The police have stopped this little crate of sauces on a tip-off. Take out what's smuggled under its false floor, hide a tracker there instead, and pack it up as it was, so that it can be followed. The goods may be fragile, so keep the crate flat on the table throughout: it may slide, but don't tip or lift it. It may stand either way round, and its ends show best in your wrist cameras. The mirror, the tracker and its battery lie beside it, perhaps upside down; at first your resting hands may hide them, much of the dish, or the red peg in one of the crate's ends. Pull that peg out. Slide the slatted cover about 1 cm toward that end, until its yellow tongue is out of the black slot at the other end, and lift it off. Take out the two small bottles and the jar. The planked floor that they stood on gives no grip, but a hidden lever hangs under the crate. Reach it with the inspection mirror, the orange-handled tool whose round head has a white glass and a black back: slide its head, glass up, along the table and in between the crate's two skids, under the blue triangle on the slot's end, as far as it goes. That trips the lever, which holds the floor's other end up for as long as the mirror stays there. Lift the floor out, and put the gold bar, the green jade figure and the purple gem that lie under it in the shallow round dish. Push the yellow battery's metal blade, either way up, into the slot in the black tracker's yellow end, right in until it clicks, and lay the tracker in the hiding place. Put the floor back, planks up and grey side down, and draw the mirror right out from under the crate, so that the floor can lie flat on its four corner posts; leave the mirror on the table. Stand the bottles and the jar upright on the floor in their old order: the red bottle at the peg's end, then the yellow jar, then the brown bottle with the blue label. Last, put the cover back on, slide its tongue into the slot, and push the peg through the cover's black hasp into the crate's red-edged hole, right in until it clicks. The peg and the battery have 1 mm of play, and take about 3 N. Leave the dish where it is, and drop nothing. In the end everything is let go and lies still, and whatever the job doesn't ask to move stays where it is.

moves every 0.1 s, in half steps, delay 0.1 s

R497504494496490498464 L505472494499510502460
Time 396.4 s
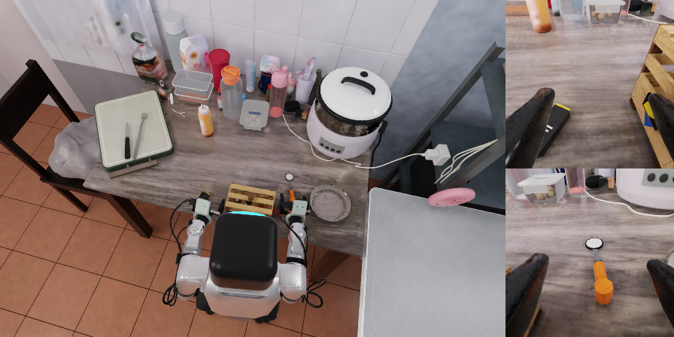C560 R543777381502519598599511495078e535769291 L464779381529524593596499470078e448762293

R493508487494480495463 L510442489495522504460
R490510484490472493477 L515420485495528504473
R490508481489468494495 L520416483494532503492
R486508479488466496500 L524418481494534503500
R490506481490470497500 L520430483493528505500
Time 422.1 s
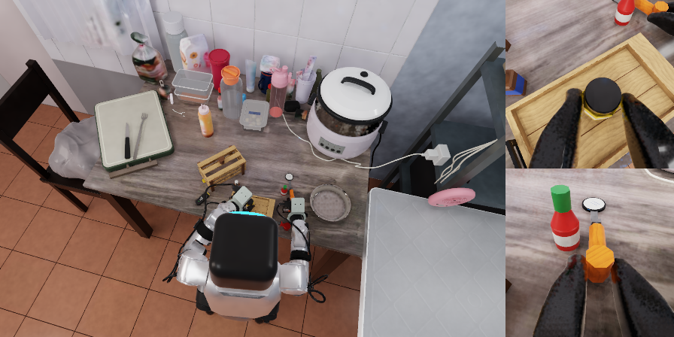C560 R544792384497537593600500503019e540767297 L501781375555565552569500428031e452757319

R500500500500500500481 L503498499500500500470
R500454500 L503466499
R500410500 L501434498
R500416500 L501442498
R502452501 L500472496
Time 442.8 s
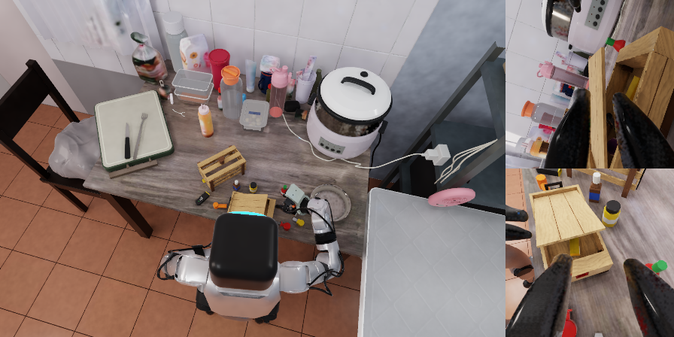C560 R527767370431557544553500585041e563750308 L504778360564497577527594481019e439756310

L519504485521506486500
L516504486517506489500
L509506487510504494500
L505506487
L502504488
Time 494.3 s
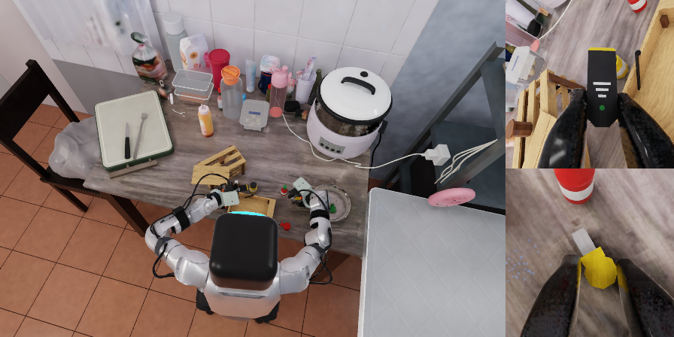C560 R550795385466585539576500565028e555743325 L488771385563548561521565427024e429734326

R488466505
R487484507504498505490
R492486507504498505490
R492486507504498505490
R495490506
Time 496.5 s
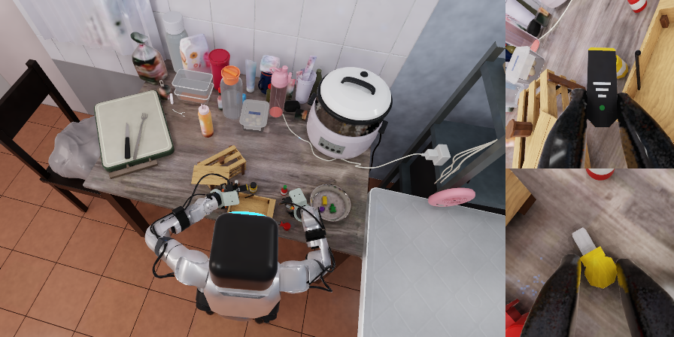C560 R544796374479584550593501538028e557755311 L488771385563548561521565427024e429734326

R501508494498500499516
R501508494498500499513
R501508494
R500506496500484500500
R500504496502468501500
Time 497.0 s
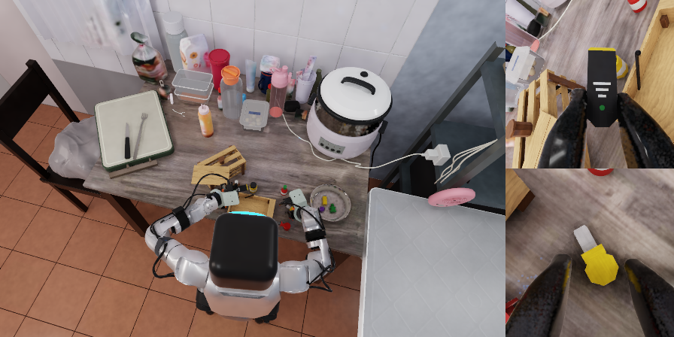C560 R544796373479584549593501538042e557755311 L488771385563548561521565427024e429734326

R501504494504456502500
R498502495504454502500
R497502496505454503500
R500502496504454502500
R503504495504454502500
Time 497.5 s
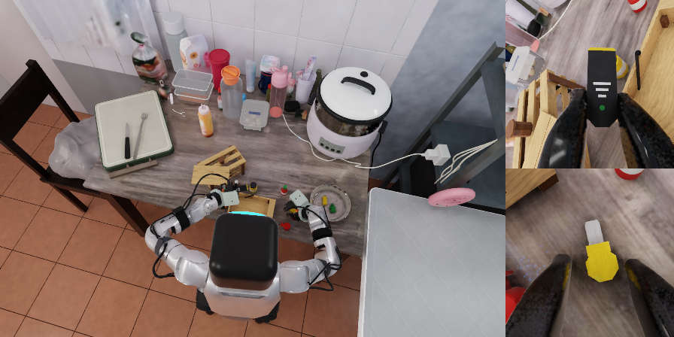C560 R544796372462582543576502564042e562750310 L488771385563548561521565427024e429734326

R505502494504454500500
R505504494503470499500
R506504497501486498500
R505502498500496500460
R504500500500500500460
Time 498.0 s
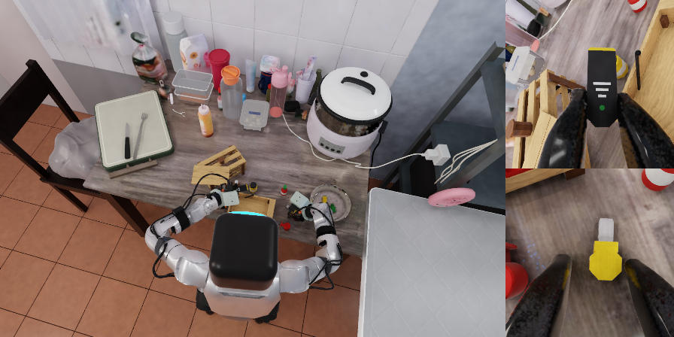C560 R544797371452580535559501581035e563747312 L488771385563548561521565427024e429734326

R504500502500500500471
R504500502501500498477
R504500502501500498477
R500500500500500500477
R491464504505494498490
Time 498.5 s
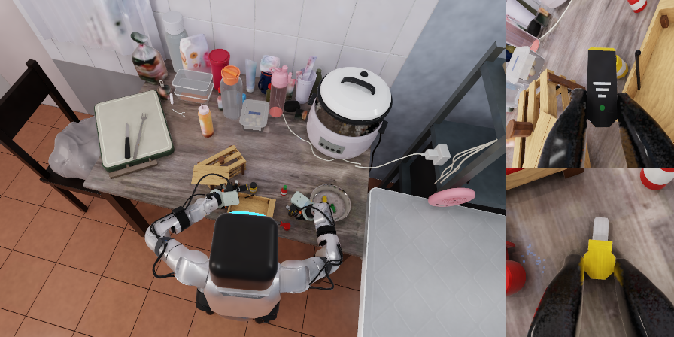C560 R544797372452580535559501581024e563747312 L488771385563548561521565427024e429734326

R482428509509488496490
R465420515518478496490
R451434520522472496490
R446452521525468495490
R448456525529466493490
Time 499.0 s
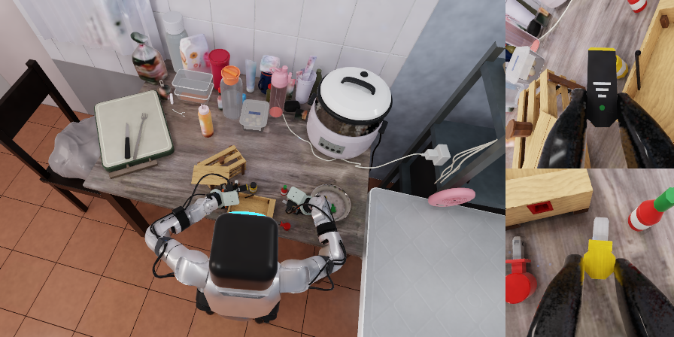C560 R539785374450579536548490587024e565744313 L488771385563548561521565427024e429734326

R449462523529466493490
R445462523529466493490
R445466523527466492490
R445468523527466492490
R448474522527466492490
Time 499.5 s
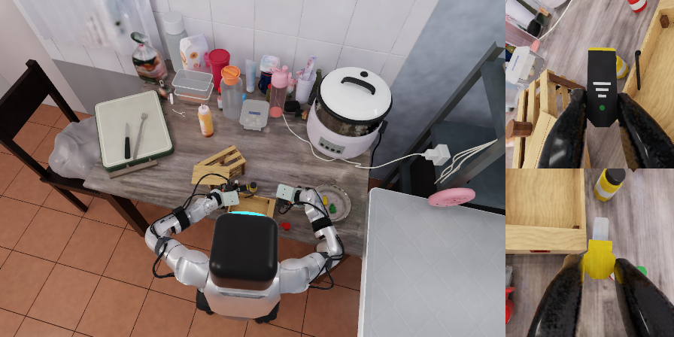C560 R529778379446574539527471592024e563743316 L488771385563548561521565427024e429734326

R450478521527466492490
R449482523527466492490
R449482523529468493490
R468490517518480496490
R472492515516482495490
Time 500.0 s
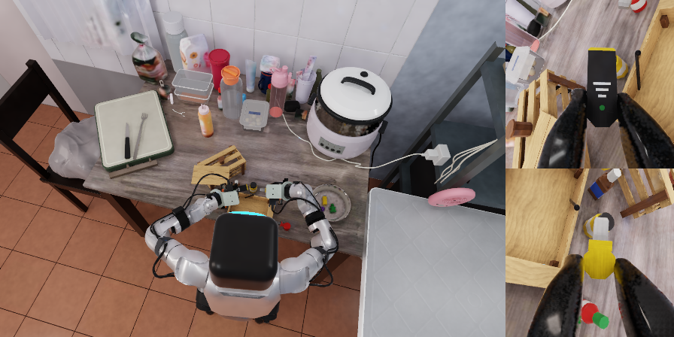C560 R518773384440570539501452588024e559742322 L488771385563548561521565427024e429734326

R471490516515482497490
R467488516518478496490
R478492511512486499490
R482494509510488498490
R482492509510490498490
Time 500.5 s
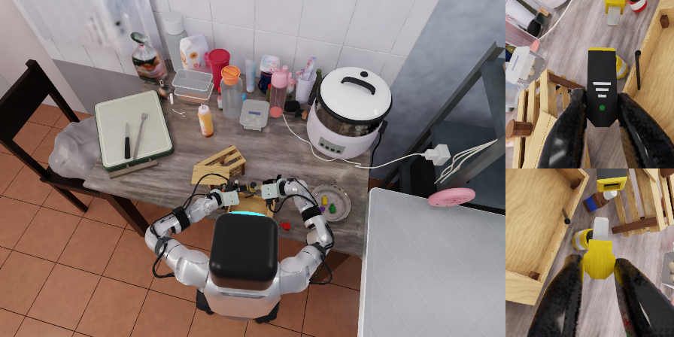C560 R512772386437568538487443581024e556741326 L488771385563548561521565427024e429734326

R478490511512490499490
R479492509511490501490
R479492509509490500490
R479490509510488498490
R483490507507492499490
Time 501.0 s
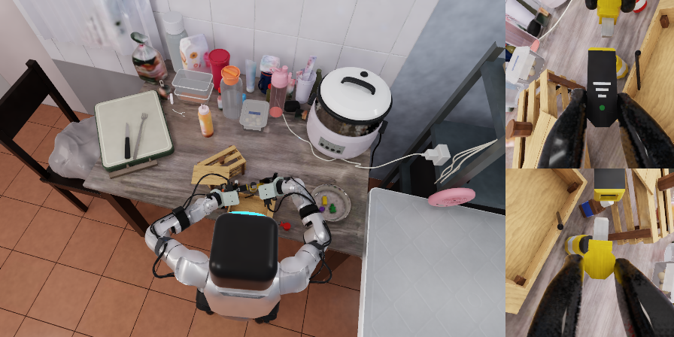C560 R509771388436567538480438576024e554741327 L488771385563548561521565427024e429734326

R489494503504496500490
R494494503
R494494503
R494494503
R492492503
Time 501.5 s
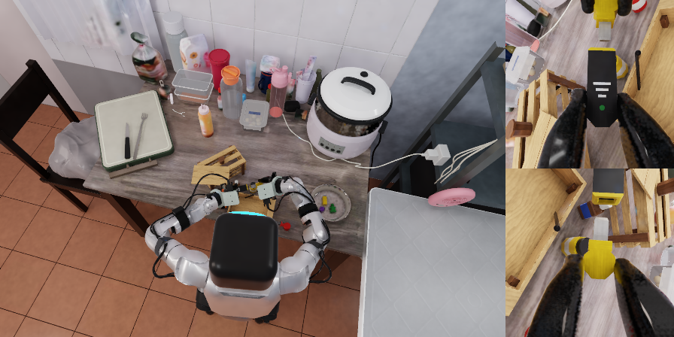C560 R509771388436567537477437574024e553740328 L488771385563548561521565427024e429734326

R495494502
R497496501
R497496501
R497496501
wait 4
R494500499500496500490
R490500497499490497490
R493502496499492497490
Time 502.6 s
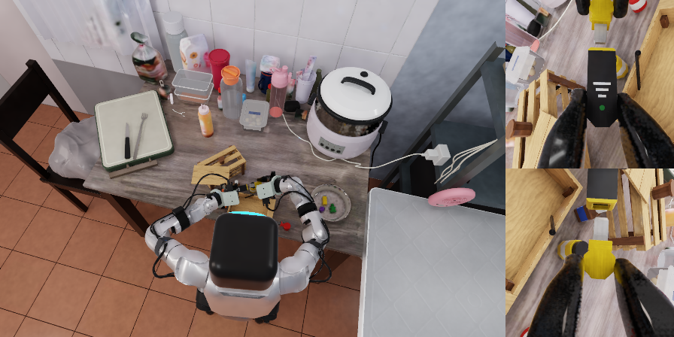C560 R507770389435566538477436573024e552740329 L488771385563548561521565427024e429734326

R500506496497496496490
R497508496
R492508494
R488506493
R485506494
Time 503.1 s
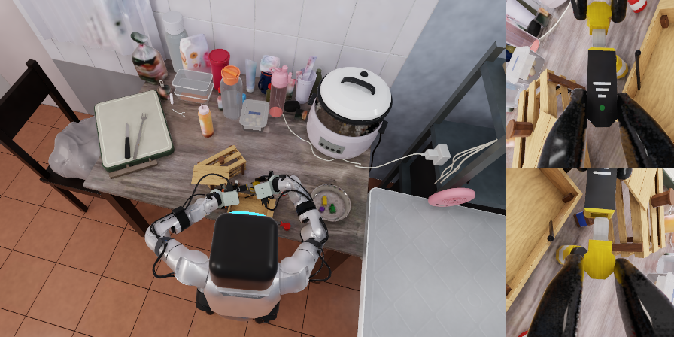C560 R505770389434567535474436573024e551740330 L488771385563548561521565427024e429734326

R483510493
R481508492
R478508491 L505500498
R476508490 L506500497
R473508488 L506498497
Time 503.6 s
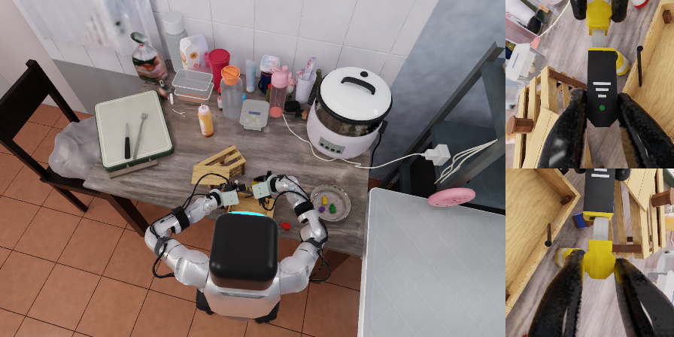C560 R504770389436568537476437574024e551740330 L487772385561549562521565427024e428734326

R469508486500494500490 L509496496
R465506484500492500490 L509496496
R462506482499490502490 L512496495
R465504484501490503490 L514494496
R468502483501488503490 L516492495502506496490
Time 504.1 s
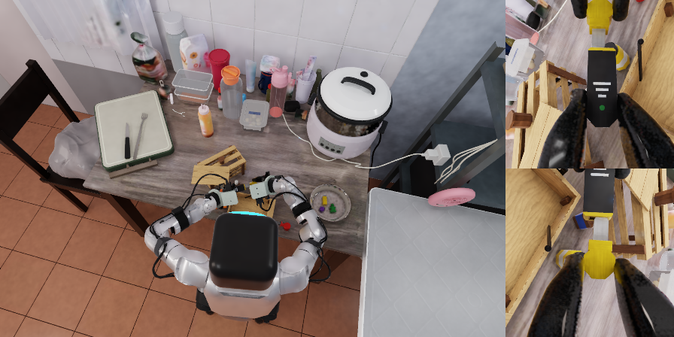C560 R503771389438569538477438575024e550741330 L486773385560550562522565427024e428734325

R468500483501488503490 L518492496502506496490
R470500484501488503490 L518490496502506496490
R470500484501488503490 L518490496502506496490
R470500484501488503490 L518490496502506496490
R470500484501488503490 L518490496503506495490
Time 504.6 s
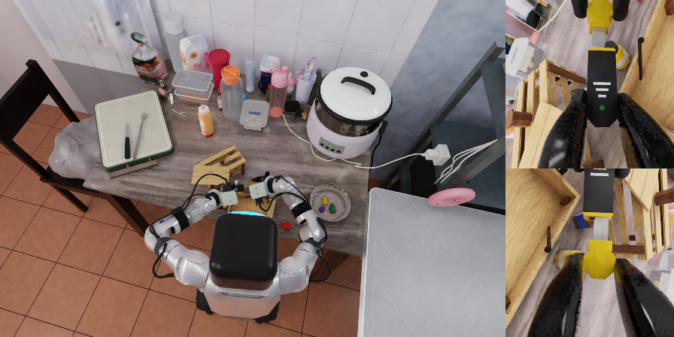C560 R503771389438569539477438575024e550741330 L485773385560551562522565427024e428734325

R470500484501488503490 L518490496503506495490
R470500484501486503490 L519490494503506495490
R471500482501486503490 L518490496502506496490
R482500486501488503490 L519490494502506496490
R495498488501488503490 L519490494503506495490
R505498491501488503490 L518490496503506495490
R510498494501492503490 L515490497502506496490
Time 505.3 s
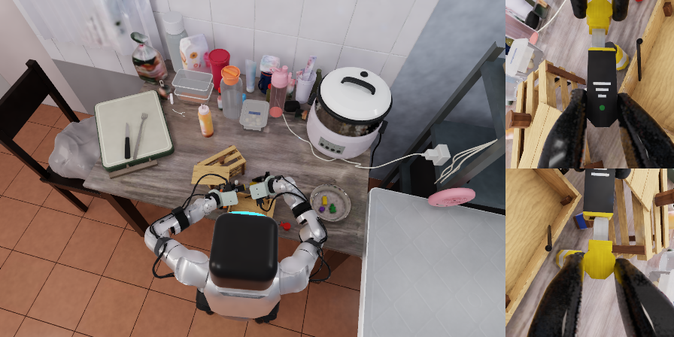C560 R503771389438568538476437574024e551741330 L486773385560550562521564426024e428734326

R507500495499494502490 L513492498
R509500500 L504496500
R522504505 L495504502
R526504507 L493504501
R528504508 L493504501
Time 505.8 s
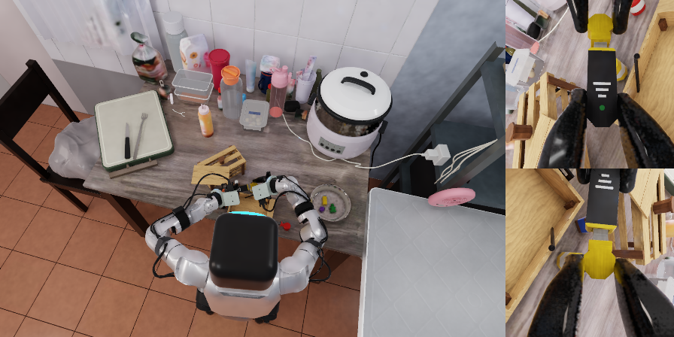C560 R504770388434567535473436572024e551740330 L489771384564548560520565427024e429734326

R516504504 L495502502
R506506501 L495502502
R502504501 L495502502
R503504499 L496502503
R503504499
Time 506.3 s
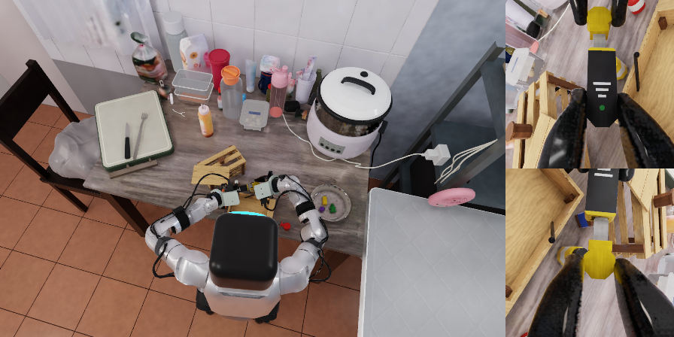C560 R505770388435567535474437573023e551740330 L488771384563549560520565427024e429734326

R503504499
R503506499
R503504499
R503504499
R503504499
R503504499
R503504499
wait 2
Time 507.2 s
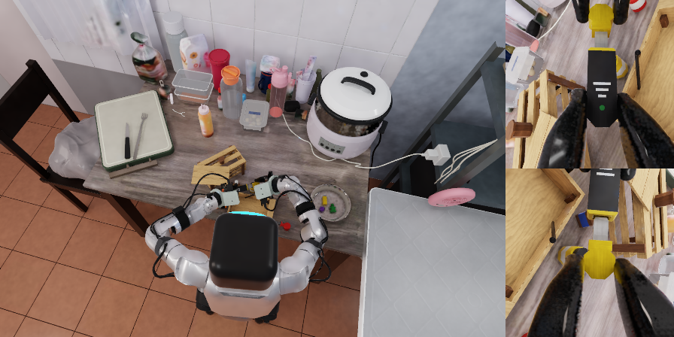C560 R505770388435567535474437573023e551740330 L488771385563549561520565427024e429734326

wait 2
R498500499
R497500501
R494500499
R489500499
R484500496
R480500496
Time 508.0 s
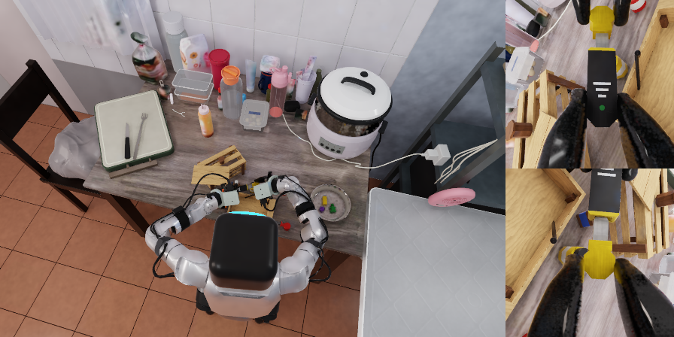C560 R505771388436568535474437573023e551740330 L488771385563549561520565427024e429734326

R480502496
R478502495
R480502494
R480500494
R480500496
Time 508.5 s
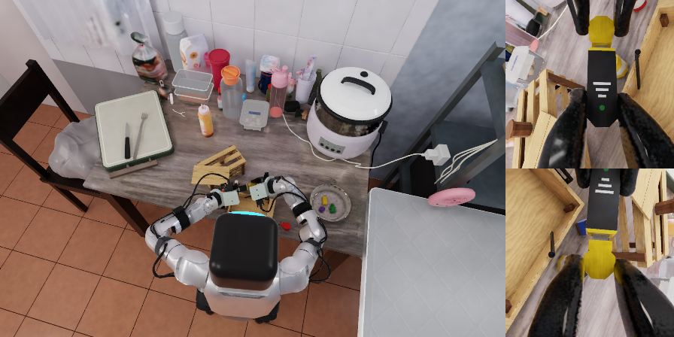C560 R502771387436568536474437573023e550741330 L488771385562549561520565426024e429734326

R476502494
R474502493 L504498497
R479500493 L504496497
R483500493 L506496497
R488500493 L506498497
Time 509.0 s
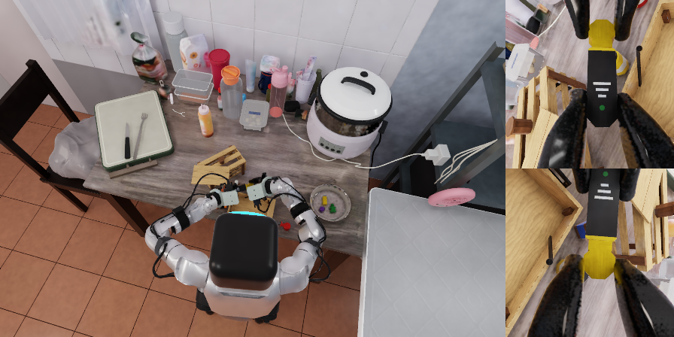C560 R500771387437568537475437573023e550741330 L487772385562550561521565427024e429734326

R488500493 L505498496
R488500493 L506498497
R489498494 L505496498
R491498495 L505498498
R491498495 L505498498
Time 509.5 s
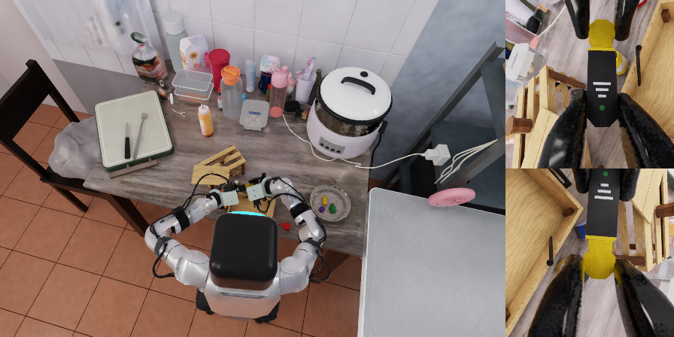C560 R499771387437568537475437574023e550741330 L487772385562550561521565427024e428734326

R493498496 L505498498
R493498496 L505496498
R501498498 L505496498501500498521
R507498499 L505496498501500498521
R508498502 L503498499501500498517
R517500507497506501490 L479510509498492504500
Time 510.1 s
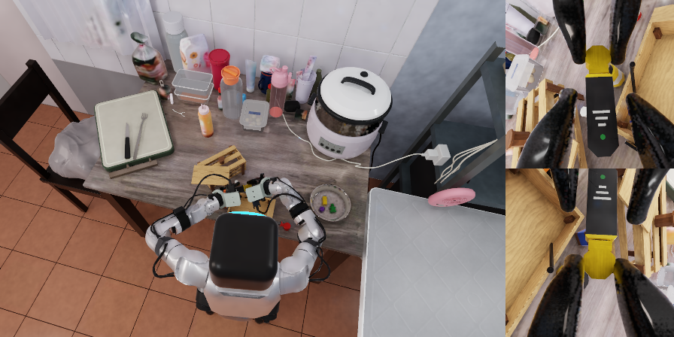C560 R498771386435567534472436572023e549742330 L491770383566547559520565427042e428734326

R514498507498506499490 L466498496498494504500
R512496507 L459486479498496504500
R514498507 L455472461
R512496507 L460464452
R506498497486512501490 L468482474514500503475
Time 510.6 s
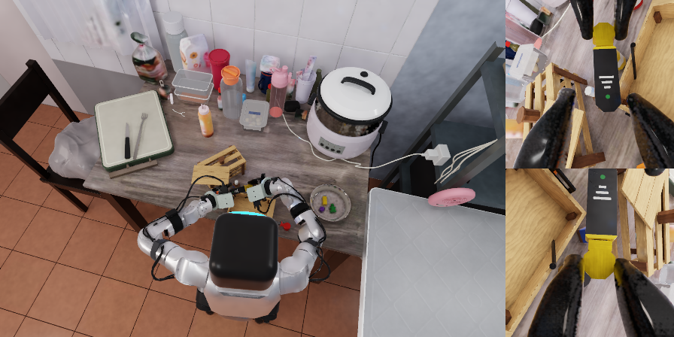C560 R499772386435568534473437573023e549741330 L482768380562549561520565427043e424731322

R499500484473520504490 L486498497531502505475
R500498475464526504490 L493514514544502512486
R505500473462526503490 L484522518546500515500
R511504474461526502490 L482522518545498517500
R516504474461526502490 L480524517544498516500
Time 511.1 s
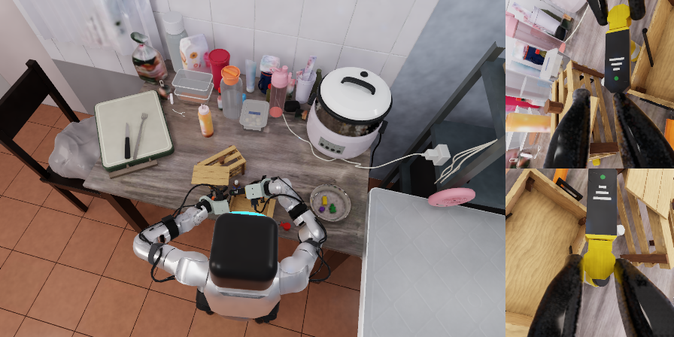C560 R499772382439574529485454587023e550742330 L478767381560535572517583446019e422731318

R516506474462526503490 L480524517544500516500
R513508475462526503490 L478526516545500517500
R513522475462526503490 L479526514544500519500
R513532475461526502490 L479528514544500519500
R510552476464524504490 L484524510531500514500
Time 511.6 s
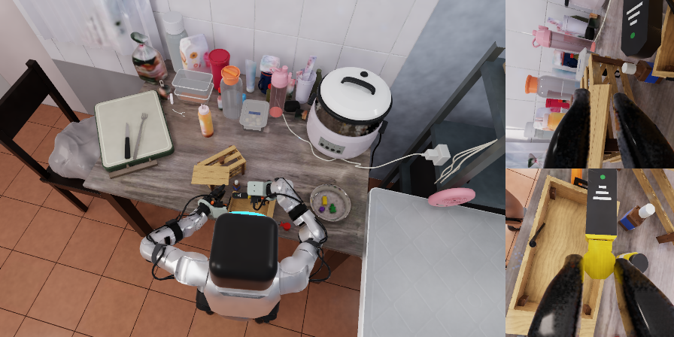C560 R502774377442580518504480598023e550742330 L475770385557513581508597478019e425738318

R511572479465522502490 L486522504519500510500
R511572483472518501490 L489514499511500508500
R507568490482512500490 L494514499511500506500
R505570494489508499490 L494512499511500506500
R502554496 L493514501509500505500
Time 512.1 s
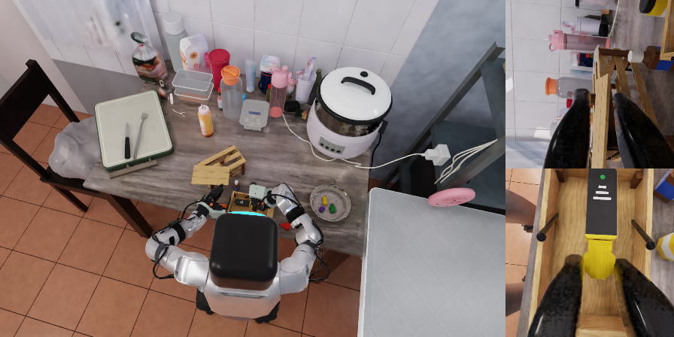C560 R504786373443581510517500599023e548745328 L473772387556504583503600493019e428741319

R504534497 L494514499506500505500
R505516498 L496512498504500505500
R504512497 L496510498504500505500
R502510496499498497517 L496510498
R502510496499498497517 L498510499
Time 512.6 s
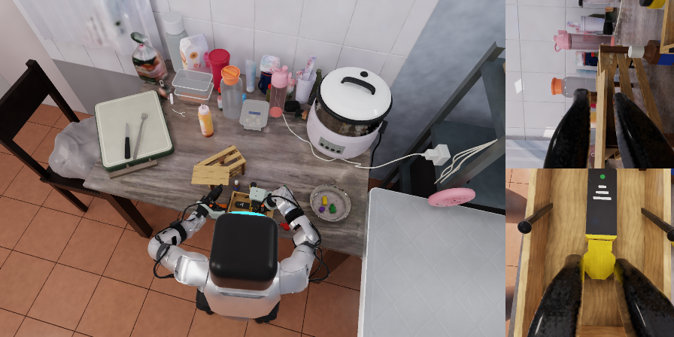C560 R504792373442581509519503598023e546747328 L473773388556500583501600499019e430743320

R502508496499498497514 L499508497
R502508496 L500508496
R506476497 L500508496
R512446495 L500508496
R515420497 L499506497
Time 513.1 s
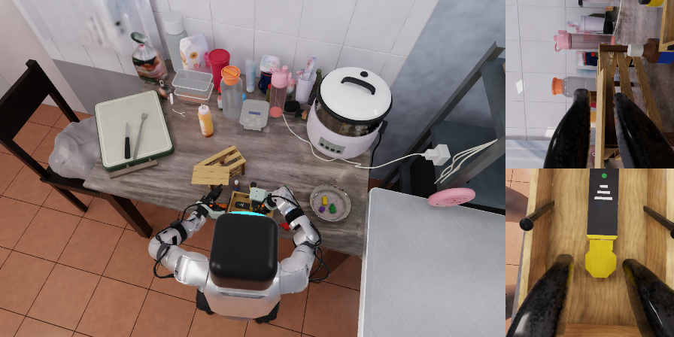C560 R505791373443582508518503598039e547747327 L473773388556500583501600500019e430743320

R508434497 L499504497501500503500
R522448496506510514500 L498504499
R541456495510522523500
R556450498515530531500
R552444500518530534500
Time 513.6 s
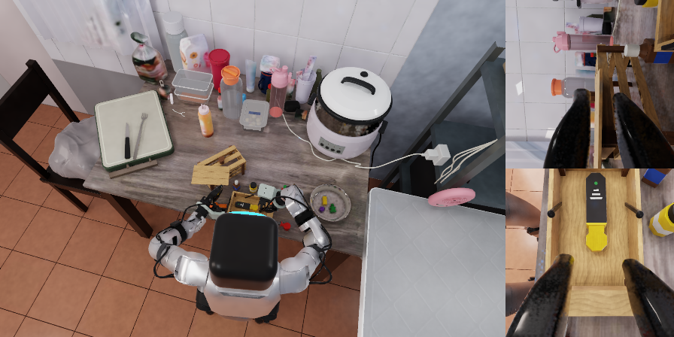C560 R512781371439578515526502597039e555745324 L472774388556500583499600500019e430743320

R531456505515520524500
R529456506516518522500
R529460504514516521500
R537464499511518522500
R523470503510512515500
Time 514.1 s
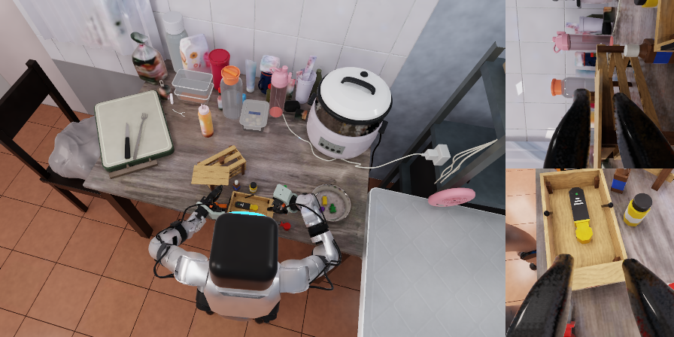C560 R520774371430565531541500591039e561748314 L472774388556500583499600500019e430743320

R519474503510510512500
R520478501508510511500
R522480500506510510500
R520480501506508510500
R518480500507508508500
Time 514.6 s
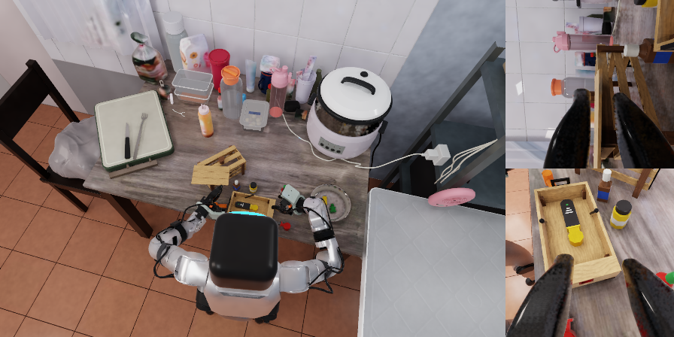C560 R524770371428557540548500587039e563749309 L472774388556500583499600500019e430743320

R518482500505508507500
R519484499505508507500
R514486499505506507500e498508490
R510490498504504505500e497508492
R506492501
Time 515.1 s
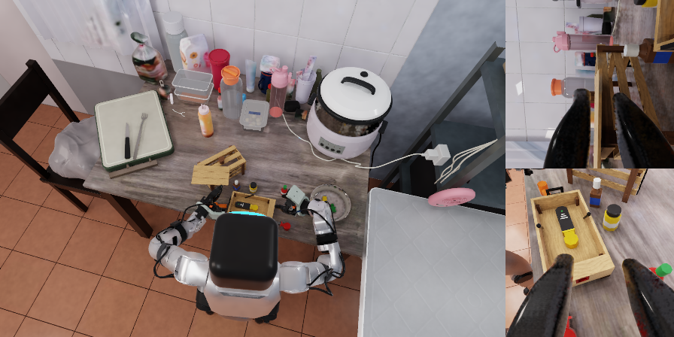C560 R527768371427551545553501585039e564750306 L472774388556500583499600500019e430743320

R506498501
hold
hold
hold
hold
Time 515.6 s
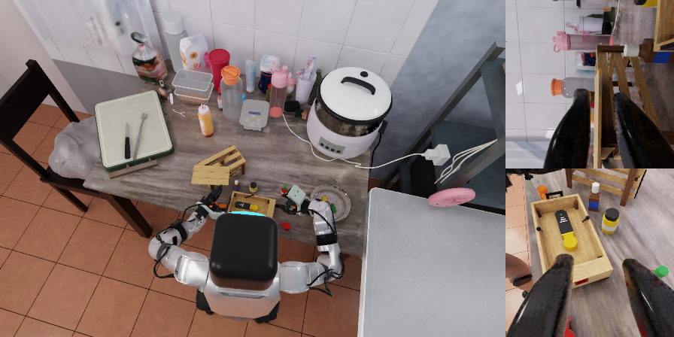C560 R527767371427550546553501585039e563751306 L472774388556500583499600500019e430743320

hold
L514500521
L529500544
L529500544
L515504533
L501504516498498499480
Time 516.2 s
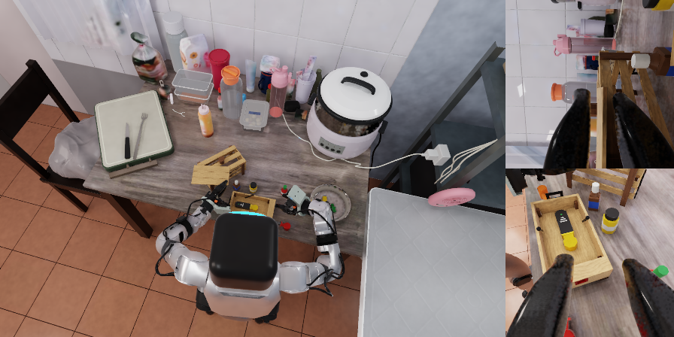C560 R527767371427550546553501585039e563751306 L477774393556499583499600501019e435745324

L502500510498500499480
L500498504498500499493
hold
hold
hold
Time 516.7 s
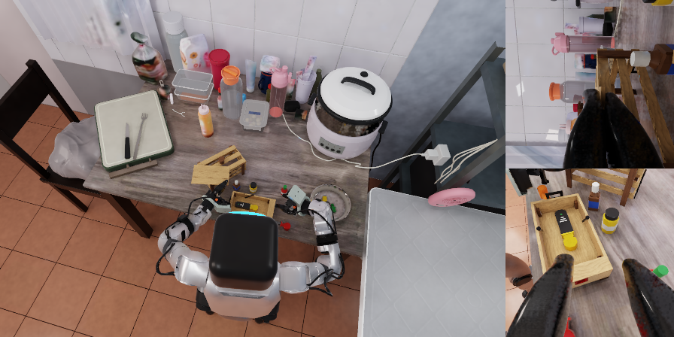C560 R527767371427550546553501585039e563751306 L477774395556500583499600501003e436745325

hold
hold
L512464477498502495497
L525428457497504492497
L556406437494508481497
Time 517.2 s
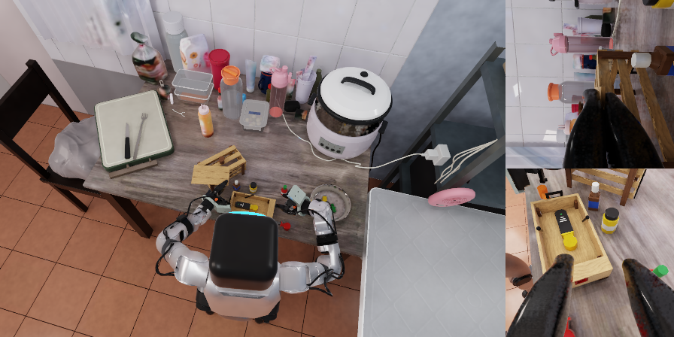C560 R527767371427550546553500585039e563751306 L477772393556502583499600498003e434744324

L588404431493512471497
L591430435489514469497
L577452443492510473497
L569468450492510476497
L547478466496506482497
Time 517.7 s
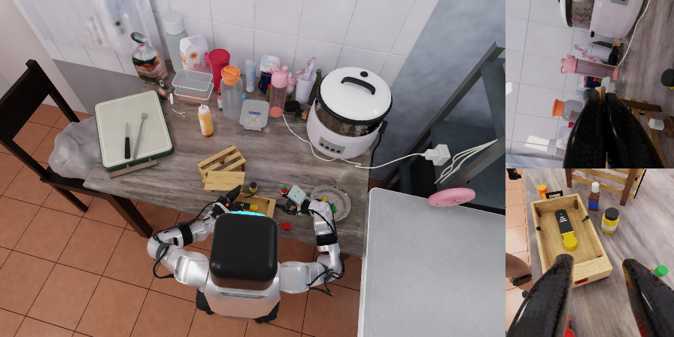C560 R527767371427550546553500585039e563751306 L493758379563498578516598489003e430743320

L544498464497506485497
L551514459495508484497
L562518451494510481497
L542512468496506486497
L532516474497504489497
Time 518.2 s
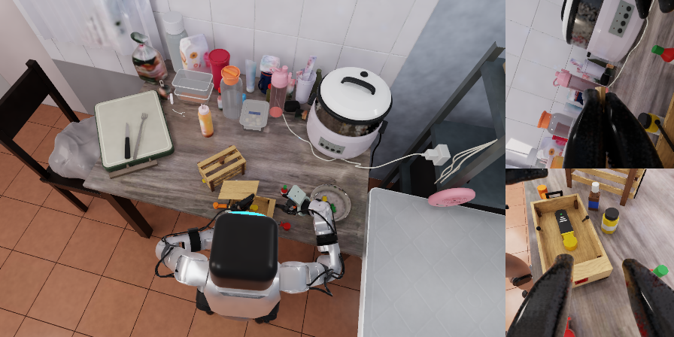C560 R527767371427550546553500585039e563751306 L505760371567495574528594482003e435749319

L528516476498504490497
L530518473498504490497
L526514475500504491497e520522483
L522510480500504491497
L517504484502504492497
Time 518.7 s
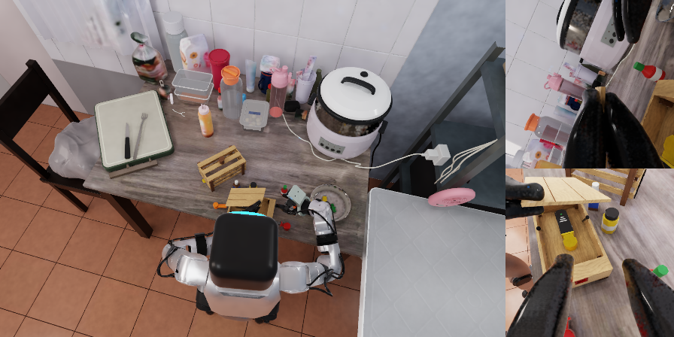C560 R527767371427550546553500585039e563751306 L510764367568494573532592478003e439753318

L515500488502502492497
L516502486501502494497
L517504484501504494497
L516504483501504494497
L512502486500504496497
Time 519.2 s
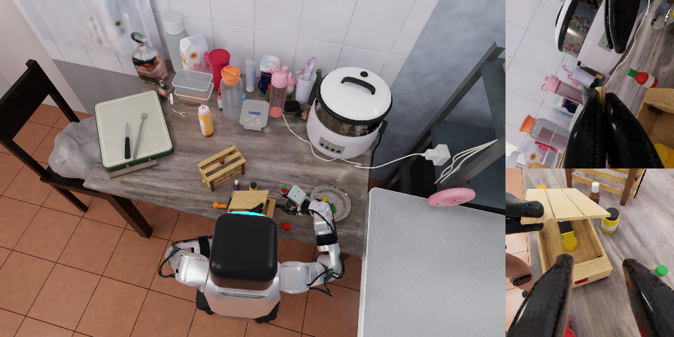C560 R527767371427550546553500585039e563751306 L513766365569492572535591477003e442755316

L508498489
L506494492
L506496492
L506494492
L506494492
L505494494
L503496495
